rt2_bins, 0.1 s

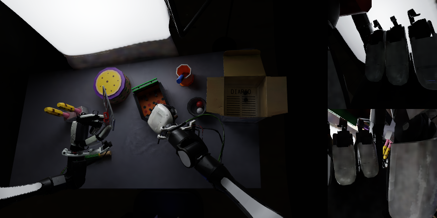R 436 -111 100, -12 28 -95, -70 -70 -12, 17, tips 40 93 67, 43 50 71, 22 73 5, 37 71 -9, 48 71 -25. L 421 95 215, 25 -78 57, 94 35 7, 17, tips 44 -92 69, 44 -48 71, 22 -72 11, 34 -72 -3, 47 -70 -18. Camera 312 -245 867, 22 19 -96, 0 -98 -20

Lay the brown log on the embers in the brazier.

0 136 135 133 130 128 130 255 128 128 128 128 128 128 128 128 128 128 128 128 128 128 128 128 128 128 128 128 128 255 128 128 128 128 128 128 128 128 128 128 128 128 128 128 128
